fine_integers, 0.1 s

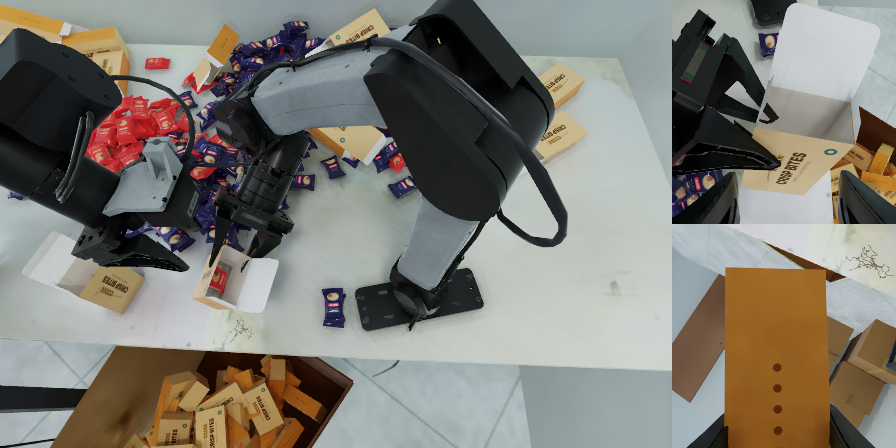R 72 -131 136, -66 58 -48, -33 -79 -52, 40. L 71 -100 217, -23 -51 -83, -96 25 12, 50. Camera -121 -246 599, 43 -7 -90, -18 -98 -1
7228,-13074,13618,-22564,1119,10460,4032,7133,-9975,21688,16130,-20219,3568,5029

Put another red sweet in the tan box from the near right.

7211,-13079,13636,-22574,1117,10452,3856,9799,-7018,22216,19071,-18433,3093,5088
